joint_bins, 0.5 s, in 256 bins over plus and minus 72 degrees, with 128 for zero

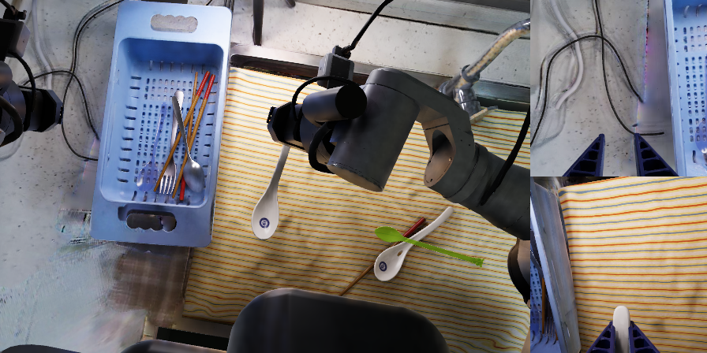R joints -70 -34 52 -102 -64 81 -9, 390 34 116, 23 33 -91, -8 -93 -36, 11. L joints -25 106 -29 -119 84 53 53, 368 392 152, 37 1 -93, 1 -100 0, 24. Camera 133 29 1056, 20 3 -98, 16 -99 0

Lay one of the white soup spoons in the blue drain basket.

121 158 128 160 144 105 125 0 128 128 128 128 128 128 128 59
